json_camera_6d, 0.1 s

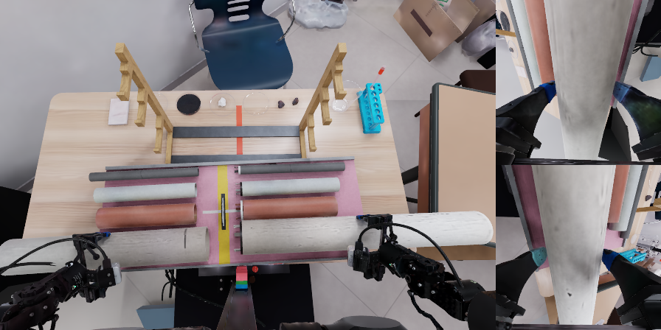R 297 187 699, -28 -19 94, -2 -98 -20, 92. L -359 226 676, 21 -19 96, 5 98 19, 91. Camera 833, 2 -29 -96
{"right": {"position": [0.297, 0.187, 0.699], "rotation": [-0.959, 0.072, -0.276, -0.016, -0.980, -0.199], "gripper": 0.092}, "left": {"position": [-0.359, 0.226, 0.676], "rotation": [0.977, -0.008, -0.211, 0.048, 0.981, 0.186], "gripper": 0.091}}

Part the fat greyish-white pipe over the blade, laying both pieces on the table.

{"right": {"position": [0.299, 0.189, 0.693], "rotation": [-0.960, 0.057, -0.275, -0.008, -0.984, -0.176], "gripper": 0.092}, "left": {"position": [-0.360, 0.228, 0.668], "rotation": [0.975, -0.013, -0.221, 0.054, 0.982, 0.179], "gripper": 0.092}}
